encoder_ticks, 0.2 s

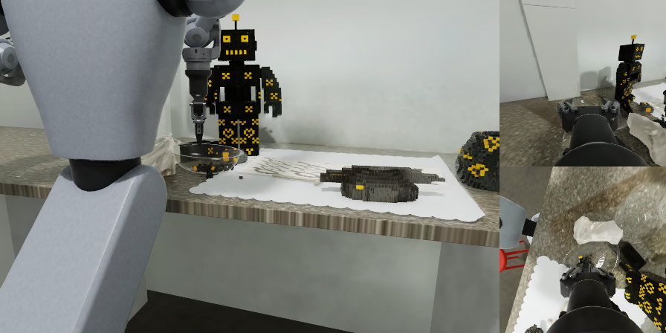R joints -113 -80 72 110 72 -33 -36, 358 -28 84, 0 1 -100, 94 35 0, 19. L joints 100 -62 -73 -135 -40 35 22, 416 330 221, 92 -26 -29, -27 -96 -1, 90. Camera -607 -448 270, 93 27 -24, 28 -96 0
757,1135,2868,3300,2864,1670,1636,19,3187,1348,1218,508,1596,2442,2302,90

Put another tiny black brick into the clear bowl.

780,1212,2842,3362,2901,1641,1682,19,3187,1348,1218,508,1596,2442,2302,90
